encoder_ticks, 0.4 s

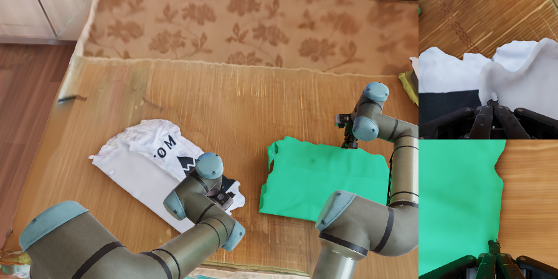R joints 71 -18 32 -100 -92 74, 855 -462 30, -8 1 -100, 100 -4 -8, 0. L joints 54 -58 105 -138 -90 -87, 553 61 79, 0 1 -100, -79 62 1, 1. Camera 130 26 1257, 50 4 -86, 8 -100 0
2856,1847,2412,911,1006,2890,0,2660,1390,3248,478,1025,1053,1

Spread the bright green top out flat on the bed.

2857,1845,2412,911,1006,2891,0,2660,1390,3248,478,1025,1053,0
